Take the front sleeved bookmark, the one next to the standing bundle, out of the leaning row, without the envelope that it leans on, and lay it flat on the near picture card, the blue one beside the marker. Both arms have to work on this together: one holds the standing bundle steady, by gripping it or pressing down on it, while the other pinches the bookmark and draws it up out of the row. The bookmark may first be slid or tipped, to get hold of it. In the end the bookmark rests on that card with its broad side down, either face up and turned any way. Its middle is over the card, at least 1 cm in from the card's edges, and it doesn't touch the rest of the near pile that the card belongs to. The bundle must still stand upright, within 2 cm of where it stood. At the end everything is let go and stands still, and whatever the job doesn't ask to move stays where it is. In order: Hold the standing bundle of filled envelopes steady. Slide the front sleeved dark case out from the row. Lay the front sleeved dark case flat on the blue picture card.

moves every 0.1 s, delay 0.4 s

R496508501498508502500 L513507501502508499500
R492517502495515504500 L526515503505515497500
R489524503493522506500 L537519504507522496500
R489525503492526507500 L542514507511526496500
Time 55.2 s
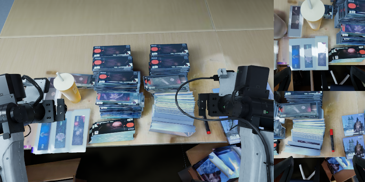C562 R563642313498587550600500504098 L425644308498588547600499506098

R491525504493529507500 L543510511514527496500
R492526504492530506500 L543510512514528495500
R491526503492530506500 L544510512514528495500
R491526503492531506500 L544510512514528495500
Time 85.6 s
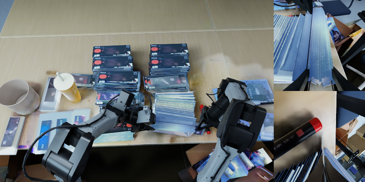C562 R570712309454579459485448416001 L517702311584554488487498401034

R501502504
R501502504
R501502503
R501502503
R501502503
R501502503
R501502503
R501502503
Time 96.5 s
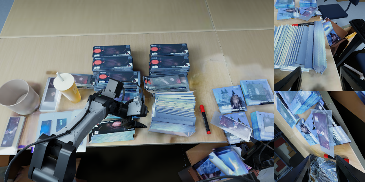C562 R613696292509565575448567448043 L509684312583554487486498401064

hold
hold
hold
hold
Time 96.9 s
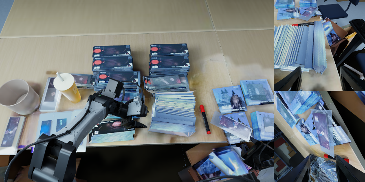C562 R613696292509565575448567448043 L509684312583554487486498401064

hold
hold
hold
hold
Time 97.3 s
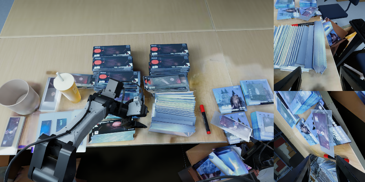C562 R613696292509565575448567448043 L509684312584554487486498401064

done
